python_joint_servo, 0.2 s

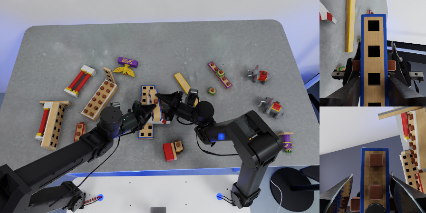R joints 30 110 38 79 -37 108, 344 0 153, 41 91 8, -22 19 -96, 44. L joints -36 79 35 26 15 -88, 299 16 164, 56 -77 -31, 23 -21 95, 31. Camera 5 -8 847, 41 0 -91, -1 -100 0
right.servo_j([0.516, 1.925, 0.657, 1.384, -0.641, 1.884])
right.gripper.move(0.044)
left.servo_j([-0.624, 1.380, 0.615, 0.456, 0.264, -1.533])
left.gripper.move(0.031)

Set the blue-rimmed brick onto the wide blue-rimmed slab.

right.servo_j([0.511, 1.930, 0.651, 1.397, -0.646, 1.885])
right.gripper.move(0.046)
left.servo_j([-0.637, 1.319, 0.704, 0.195, 0.182, -1.413])
left.gripper.move(0.000)
